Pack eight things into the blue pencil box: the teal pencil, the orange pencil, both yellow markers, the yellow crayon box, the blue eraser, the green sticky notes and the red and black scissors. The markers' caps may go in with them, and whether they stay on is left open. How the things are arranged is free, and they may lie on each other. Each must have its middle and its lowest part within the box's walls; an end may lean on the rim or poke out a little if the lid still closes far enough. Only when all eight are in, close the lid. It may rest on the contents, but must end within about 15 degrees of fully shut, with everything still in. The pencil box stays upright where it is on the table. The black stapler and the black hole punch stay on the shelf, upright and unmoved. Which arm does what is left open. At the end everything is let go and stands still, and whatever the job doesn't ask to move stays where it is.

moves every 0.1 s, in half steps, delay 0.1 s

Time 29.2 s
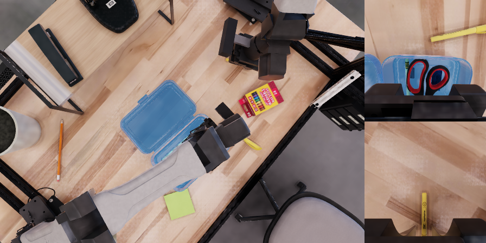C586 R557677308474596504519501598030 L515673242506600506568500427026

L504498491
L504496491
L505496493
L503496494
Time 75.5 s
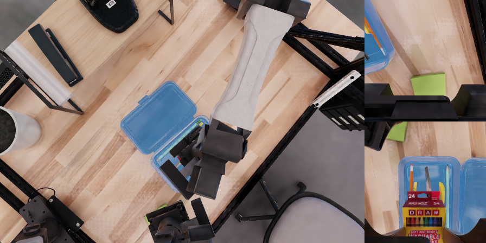C586 R521662243480596481433501574062 L489670190501600500537499407043

R499538503
R500536504505500497500
R500534504506500499500
R500532504506500499500
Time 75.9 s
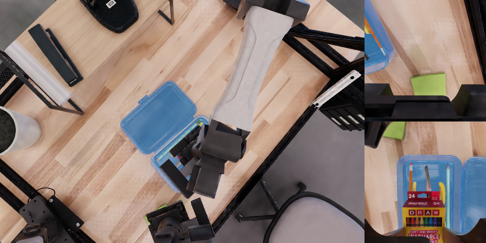C586 R521663243480596481433501574062 L489670190501600500537499407043

R502528503506500499500
R502528503506500499500
R502526503
R501518502
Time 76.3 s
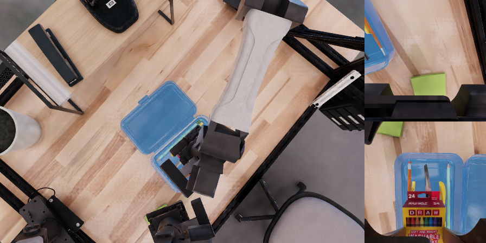C586 R521666243481597483433500574062 L489670190501600500537499407043

R500508500
hold
hold
hold
